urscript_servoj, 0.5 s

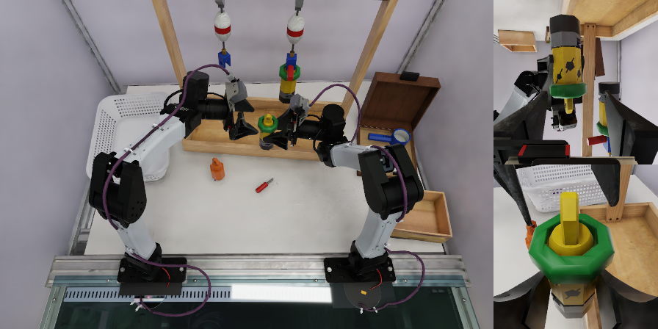R joints 15 105 53 53 -65 2, 374 -41 183, 17 99 1, 99 -17 -1, 44. L joints -23 101 82 -9 56 26, 381 4 237, 14 -95 -26, 99 13 4, 78. Camera -180 3 948, 50 2 -87, 0 -100 -2
servoj([0.2633, 1.8240, 0.9204, 0.9288, -1.1287, 0.0388]) # right
rq_move(128) # right
servoj([-0.4012, 1.7671, 1.4250, -0.1508, 0.9753, 0.4556]) # left
rq_move(30) # left

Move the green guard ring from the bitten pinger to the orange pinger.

rq_move(169) # right
servoj([-0.4833, 1.8319, 1.4730, -0.1006, 0.9467, 0.3870]) # left
